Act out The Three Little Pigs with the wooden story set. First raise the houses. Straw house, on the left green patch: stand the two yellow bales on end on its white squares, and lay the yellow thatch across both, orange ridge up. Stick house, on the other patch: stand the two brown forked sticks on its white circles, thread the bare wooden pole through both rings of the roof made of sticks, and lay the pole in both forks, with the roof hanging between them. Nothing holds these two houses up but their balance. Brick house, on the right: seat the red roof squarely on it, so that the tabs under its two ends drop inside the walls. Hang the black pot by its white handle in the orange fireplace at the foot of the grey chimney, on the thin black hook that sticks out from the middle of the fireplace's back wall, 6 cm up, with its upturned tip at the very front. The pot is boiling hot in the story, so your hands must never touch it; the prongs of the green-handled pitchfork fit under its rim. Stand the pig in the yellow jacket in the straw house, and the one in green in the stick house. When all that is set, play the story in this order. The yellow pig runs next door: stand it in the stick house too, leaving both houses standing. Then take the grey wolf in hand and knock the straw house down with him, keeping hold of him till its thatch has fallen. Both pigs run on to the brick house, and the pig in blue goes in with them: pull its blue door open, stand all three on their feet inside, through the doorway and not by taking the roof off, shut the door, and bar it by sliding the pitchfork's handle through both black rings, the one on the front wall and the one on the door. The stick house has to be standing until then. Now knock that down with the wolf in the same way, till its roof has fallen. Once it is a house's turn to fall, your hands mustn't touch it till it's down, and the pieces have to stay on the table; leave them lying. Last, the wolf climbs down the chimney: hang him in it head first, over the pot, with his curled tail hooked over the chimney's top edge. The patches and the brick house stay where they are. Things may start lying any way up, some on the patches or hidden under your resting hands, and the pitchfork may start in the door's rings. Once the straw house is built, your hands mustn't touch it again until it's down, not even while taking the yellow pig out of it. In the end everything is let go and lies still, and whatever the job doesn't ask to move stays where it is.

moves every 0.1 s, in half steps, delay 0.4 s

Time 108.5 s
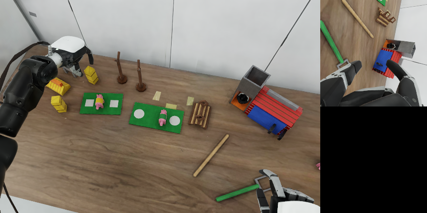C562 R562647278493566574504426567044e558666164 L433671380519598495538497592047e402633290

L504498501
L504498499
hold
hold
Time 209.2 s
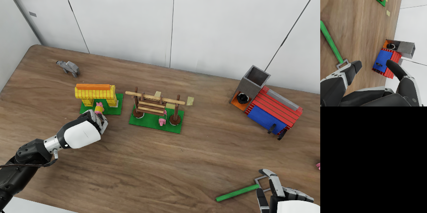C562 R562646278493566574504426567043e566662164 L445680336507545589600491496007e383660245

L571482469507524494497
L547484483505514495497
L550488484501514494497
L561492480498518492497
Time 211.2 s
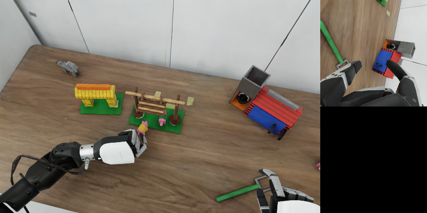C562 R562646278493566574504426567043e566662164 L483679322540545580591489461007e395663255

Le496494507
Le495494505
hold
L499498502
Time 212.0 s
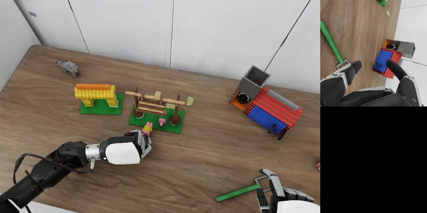C562 R562646278493566574504426567044e566662164 L486680322539546580591491460007e396663257

hold
L500500500503496503497
L500500500503494505497
L501502496505494505497
L501506494504496507497
L501508498501496506497
L505504503503498503497
L508506515
L507506523e508490525
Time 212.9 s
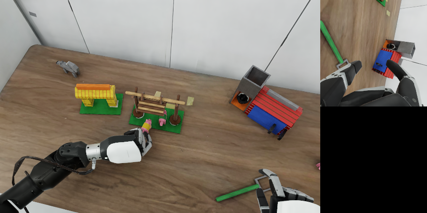C562 R562646278493566574504426567044e566662164 L485679323534544583593495464007e396663257

L509502529e511488530
L511500528
L511500530
L511500528
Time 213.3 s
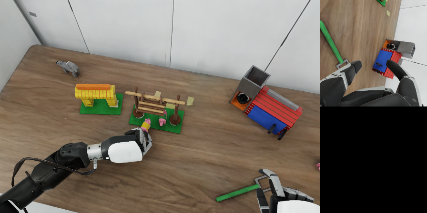C562 R562646278493566574504426567044e566662164 L485681326532544584594497466007e397663258

L512500526
L511500522
L510500518
L509502512
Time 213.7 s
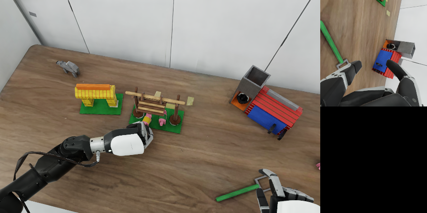C562 R562646278493566574504426567044e566662164 L486681332531544584594498466007e399661263

L507504511
L506504507
L505504505
L507502503
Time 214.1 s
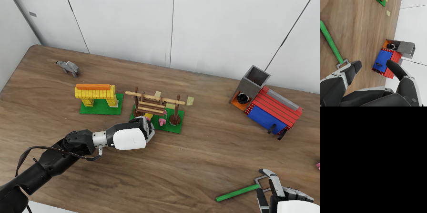C562 R562646278493566574504426567044e566662164 L487681336531544584594498466007e401660265

L506502499500500500514
L505500497500500500512
L505502495498502500507
L505502497
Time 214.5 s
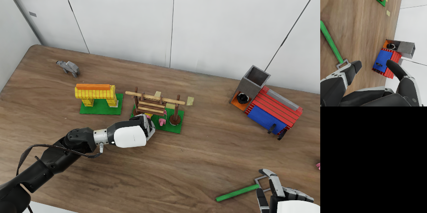C562 R562646278493566574504426567044e566662164 L487682337531544584594498466007e403660266

L503502497
L503502497
L499504494500500500518
L496504491500500500518
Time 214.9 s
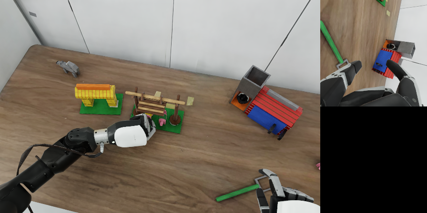C562 R562646278493566574504426567044e566662164 L488682337532544584594497466009e403660267

L496504493500500500511
L497504495
L498504499
hold
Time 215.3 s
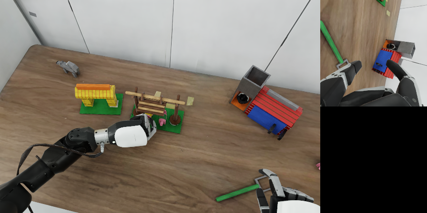C562 R562646278493566574504426567044e566662164 L488682337532544584594497466022e403660267

L496502501
hold
L491496478
L486488456
L481486447496502499500
L478488450494502499500
L470478470482502494500
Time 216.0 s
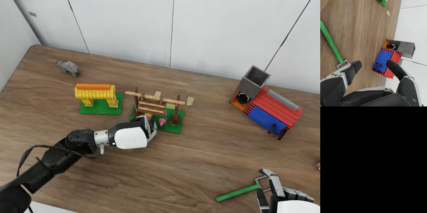C562 R562646278493566574504426567044e566662164 L488681335532544584594497466023e401661265

L462468486473502488500
L439446518477494491500
L421430539482488494500e431436522
L415424557491482498506e431426528
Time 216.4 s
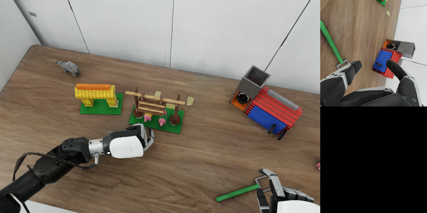C562 R562646278493566574504426567044e566662164 L485679325535549580593492464023e395660261

L412428570499478506506
L428440562501478506506
L443450554503480503505
L450456551503480503500e472450519
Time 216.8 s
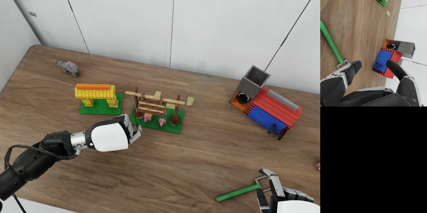C562 R562646278493566574504426567044e566662164 L470667332531559574595481475025e385652262

L468470532500488502500e476454520
L465472537503486503506
L459472546498480500506
L453468554498476499500
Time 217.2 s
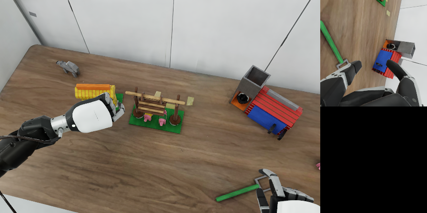C562 R562646278493566574504426567044e566662164 L461659341521560577598482488027e379645264

L468474538500484500500
L466480541497482497505e493474514
L458484551490476494505e496474517
L458486549494476499500
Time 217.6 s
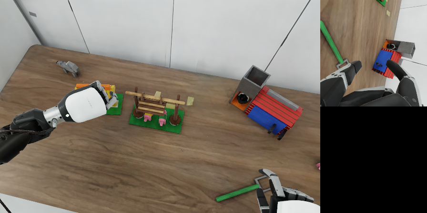C562 R562646278493566574504426567044e566662164 L453655348511562578599483500029e376639267

L460488548491474496505
L460494550485472489505
L456496557483468488505
L460500557482468486505
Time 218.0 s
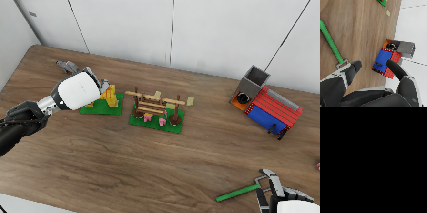C562 R562646278493566574504426567044e566662164 L446653356501565576597481515031e376636269

L463502552480470486505
L464504549480470486505e520492526
L468506547480470486500
L468506547480470484500
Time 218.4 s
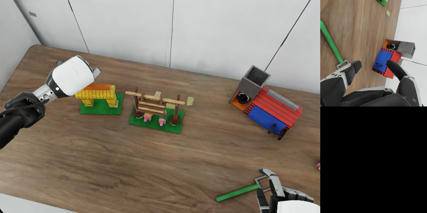C562 R562646278493566574504426567044e566662164 L438654365491574566591478536033e378636272

L475512543478472485500
L473512541478472485500
L475508541477472483500
L476510538477472483500
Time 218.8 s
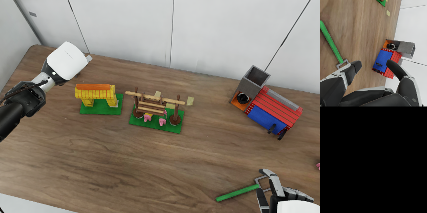C562 R562646278493566574504426567044e566662164 L431657373487585551579477557035e382635276

L480510536478474485500
L484508530480478486500
L489502523485484489500
L492502518488486491500
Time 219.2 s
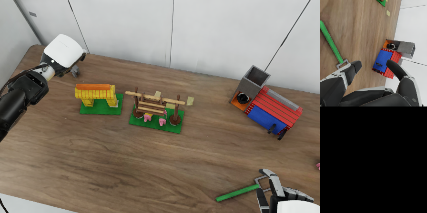C562 R562646278493566574504426567044e566662164 L424662380488594532562482576035e389634282

L493504514488486491500
L495504513488488493500
L497502513488488493500
L496502511488488493500
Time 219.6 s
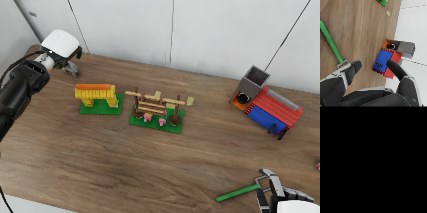C562 R562646278493566574504426567044e566662164 L422664383491597521553487584035e393633286

L498504511488488491500
L498504511488490493500
L500498508493494496500
L503494505
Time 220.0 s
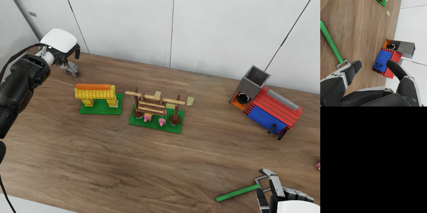C562 R562646278493566574504426567044e566662164 L420667384494599511545493589035e397631289

L505494503
L504496501
L504496501
L504496501
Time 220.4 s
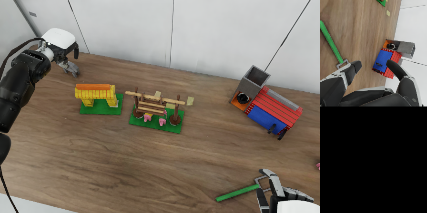C562 R562646278493566574504426567044e566662164 L419667386496600506540496591035e400629291

L502498501
hold
hold
hold
hold
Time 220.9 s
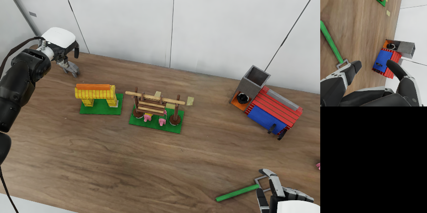C562 R562646278493566574504426567044e566662164 L420667386497600506541496591035e400629291

L498514500
L494528501
L494530501
L492530500
L492526500
L494524499
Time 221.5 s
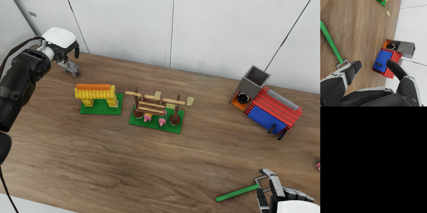C562 R562646278493566574504426567044e566662164 L420668386498600506541495591035e400629291

L494524499
L494524499
L496516499
L494512499500500502481
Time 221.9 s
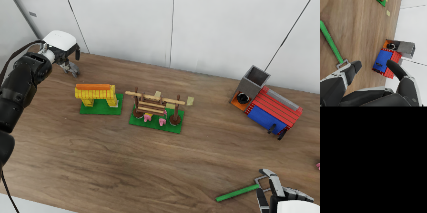C562 R562646278493566574504426567044e566662164 L419672387499600506540495591035e402630291

L492510502500500502481
L492510500500500502490
L492508500
L496506501500500502487
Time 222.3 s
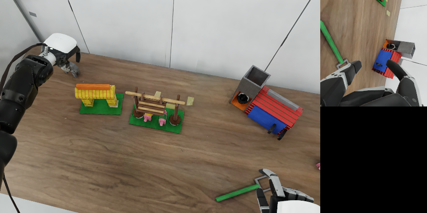C562 R562646278493566574504426567044e566662164 L419674387499600506540495591033e402631292

L494506501500500502486
L496504499
L498506499
L496504499
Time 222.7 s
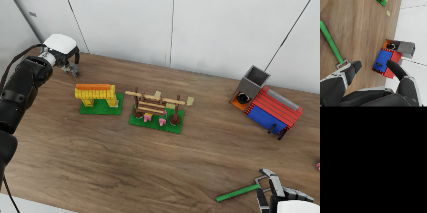C562 R562646278493566574504426567044e566662164 L418676387499600506540495592013e403631292

L496504499
L498502499
L498502499
L498502499
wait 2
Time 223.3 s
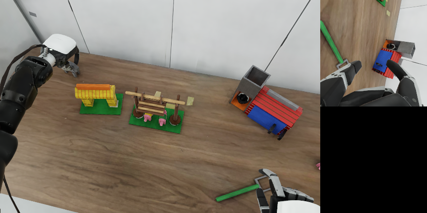C562 R562646278493566574504426567044e566662164 L418676387499600506540495591013e403631292

hold
L498482499
L498462500
L504450499506502499491
L502442500512502497491
L514440489521508491491
L517444477527510485491
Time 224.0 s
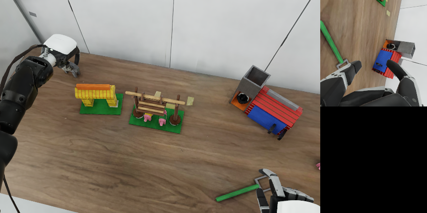C562 R562646278493566574504426567044e566662164 L418675386497600505541497591013e401631291

L523448460530512481491
L527448449529514477491
L533446441527516475491
L536444436525516474491
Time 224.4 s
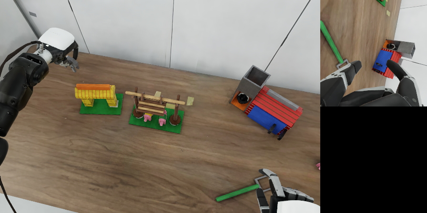C562 R562646278493566574504426567044e566662164 L421664385502599517545484588013e395633287

L541442429522518472491
L544442424520518473491
L537450428515516476491
L534458435512516479491
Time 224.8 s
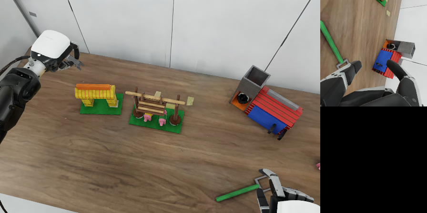C562 R562646278493566574504426567045e566662164 L428654375521592533549461578013e387640276

L531460439510514481491
L518472463507508488491
L520476461504510491491
L528476450500514490491
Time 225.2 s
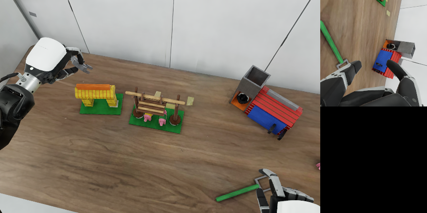C562 R562646278493566574504426567045e566662164 L437645361540584538550446567013e382645268

L535470438500518490491
L520478461501510494491
L519488459496512499491
L527494447490516500491
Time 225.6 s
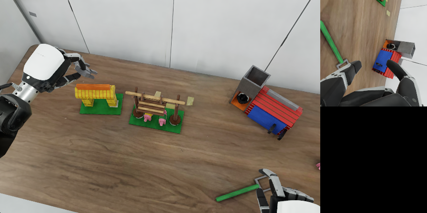C562 R562646278493566574504426567045e566662164 L442641353549579536551440562013e380647263

L533492437490518502491
L531500439483518508491
L530512442474516512491
L528518450471514517491
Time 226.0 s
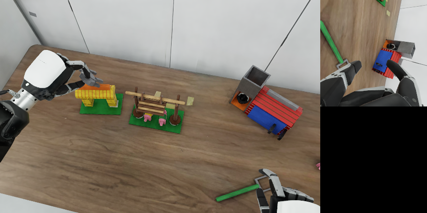C562 R562646278493566574504426567045e566662164 L447640343554579528555442559013e378647261

L527516457473514518491
L524520470476510522491
L520520481479508523491
L516510490487506515491
